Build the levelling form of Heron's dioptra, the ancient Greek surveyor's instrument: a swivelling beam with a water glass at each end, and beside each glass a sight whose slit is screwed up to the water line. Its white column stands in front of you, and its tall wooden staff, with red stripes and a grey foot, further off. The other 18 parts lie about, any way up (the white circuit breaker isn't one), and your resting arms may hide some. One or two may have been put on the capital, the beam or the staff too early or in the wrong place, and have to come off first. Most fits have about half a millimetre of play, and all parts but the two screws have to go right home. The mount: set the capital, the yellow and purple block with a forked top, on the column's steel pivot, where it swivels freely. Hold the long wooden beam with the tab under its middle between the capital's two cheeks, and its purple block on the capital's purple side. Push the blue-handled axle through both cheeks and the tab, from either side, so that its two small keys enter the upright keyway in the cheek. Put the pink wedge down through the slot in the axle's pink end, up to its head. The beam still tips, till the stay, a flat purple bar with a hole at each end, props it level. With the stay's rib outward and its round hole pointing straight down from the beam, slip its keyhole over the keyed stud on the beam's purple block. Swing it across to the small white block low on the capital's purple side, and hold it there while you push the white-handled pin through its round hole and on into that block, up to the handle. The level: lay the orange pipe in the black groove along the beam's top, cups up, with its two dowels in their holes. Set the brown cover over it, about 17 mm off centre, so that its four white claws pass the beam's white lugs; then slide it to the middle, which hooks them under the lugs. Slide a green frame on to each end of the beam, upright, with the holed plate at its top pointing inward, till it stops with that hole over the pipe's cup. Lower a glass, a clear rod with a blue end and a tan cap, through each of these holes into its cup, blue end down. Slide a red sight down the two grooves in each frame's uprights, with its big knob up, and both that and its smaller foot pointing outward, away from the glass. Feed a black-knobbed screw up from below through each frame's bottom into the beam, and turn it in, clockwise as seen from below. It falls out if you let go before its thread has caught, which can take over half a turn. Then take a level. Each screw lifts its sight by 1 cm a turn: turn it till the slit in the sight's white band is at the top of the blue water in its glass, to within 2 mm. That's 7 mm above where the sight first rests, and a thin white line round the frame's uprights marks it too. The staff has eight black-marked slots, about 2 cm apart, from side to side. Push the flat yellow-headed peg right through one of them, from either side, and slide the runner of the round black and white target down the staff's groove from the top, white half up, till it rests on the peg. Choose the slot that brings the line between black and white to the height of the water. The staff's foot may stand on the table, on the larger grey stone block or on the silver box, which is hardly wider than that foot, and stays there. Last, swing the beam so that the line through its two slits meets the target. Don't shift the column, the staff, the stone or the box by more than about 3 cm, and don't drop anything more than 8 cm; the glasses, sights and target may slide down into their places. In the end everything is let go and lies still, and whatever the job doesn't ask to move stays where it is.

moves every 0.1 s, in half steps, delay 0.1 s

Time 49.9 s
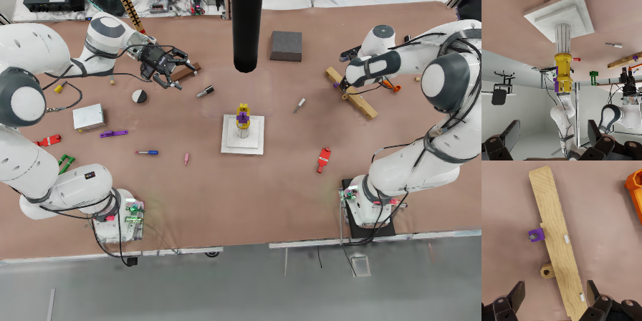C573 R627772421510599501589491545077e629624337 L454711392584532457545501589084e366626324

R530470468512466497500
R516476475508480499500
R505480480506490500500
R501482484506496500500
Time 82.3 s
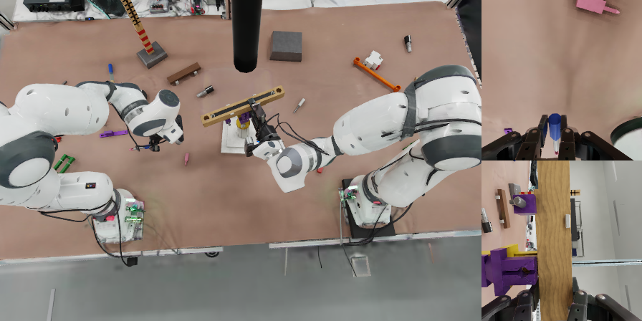C573 R508720375459499591501400500038e605623312 L403768350457589486523496403017e382619298

L563410586496422500490
L575420587494416500490
L588434590492414497490
L600444593490414497490
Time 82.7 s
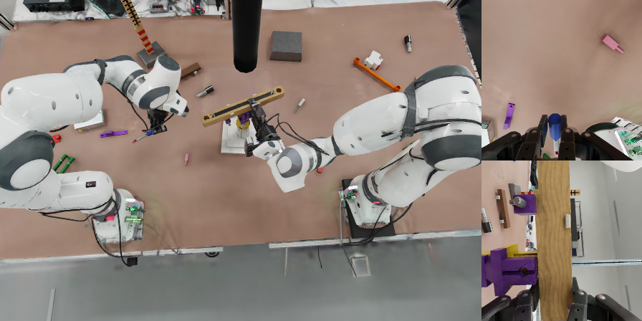C573 R508720375459499591501400500038e605623312 L413748361464589472561500421017e381620300

L610456597488414497490
L616462600486414497490
L622468604486414497490
L625472606486416497490
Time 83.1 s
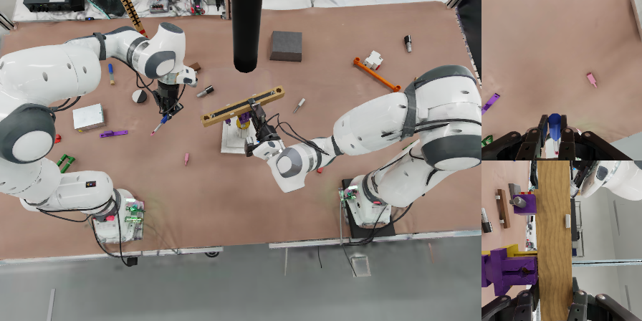C573 R508720375459499591501400500038e605623312 L428739370477589462585499448017e380622312

L629478607486420499490
L632484605488422501490
L632492605488424501490
L631498607488426503490
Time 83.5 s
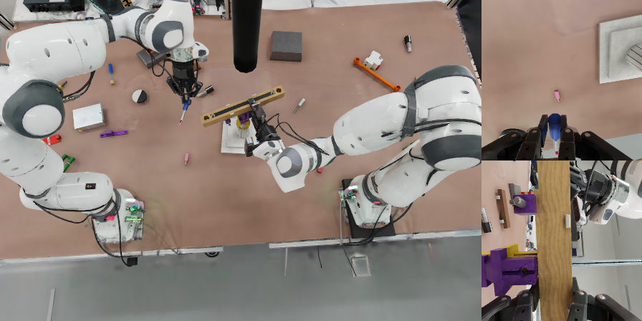C573 R508720375459499591501400500038e605623312 L449731381495589455599497484017e380628326

L629506607488430503490
L629514609488432503490
L622524600488438503490
L614534594488444503490
